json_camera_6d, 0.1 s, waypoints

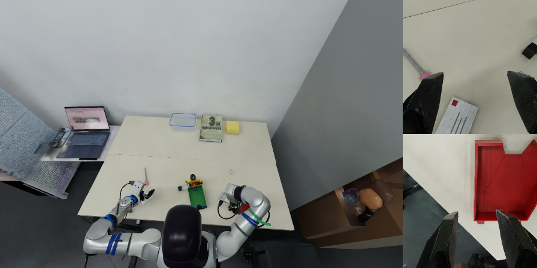R 192 406 893, 24 71 66, 52 -67 53, 33. L -292 299 925, 39 -23 89, 89 35 -30, 59. Camera 1021, -2 -62 -79
{"right": {"position": [0.192, 0.406, 0.893], "rotation": [-0.819, -0.217, 0.532, 0.520, -0.673, 0.526], "gripper": 0.033}, "left": {"position": [-0.292, 0.299, 0.925], "rotation": [0.243, -0.910, -0.337, 0.889, 0.347, -0.297], "gripper": 0.059}}

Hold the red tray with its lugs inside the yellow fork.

{"right": {"position": [0.193, 0.412, 0.897], "rotation": [-0.825, -0.207, 0.525, 0.508, -0.679, 0.531], "gripper": 0.032}, "left": {"position": [-0.291, 0.298, 0.925], "rotation": [0.247, -0.910, -0.333, 0.887, 0.350, -0.300], "gripper": 0.060}}
